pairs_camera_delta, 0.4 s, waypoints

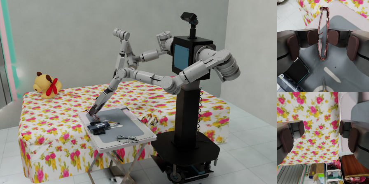R -210 -53 2263, -26 92 29, 16 34 -93, 101. L -352 170 1980, -54 67 51, 44 -29 85, 19. Camera 881, 0 -94 -34

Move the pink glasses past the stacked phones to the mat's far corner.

R: position x=+0 y=+0 z=+0 grip=-1 | L: position x=+0 y=+22 z=+8 rotation rx=+0.0 ry=+0.2 rz=-0.2 grip=+1
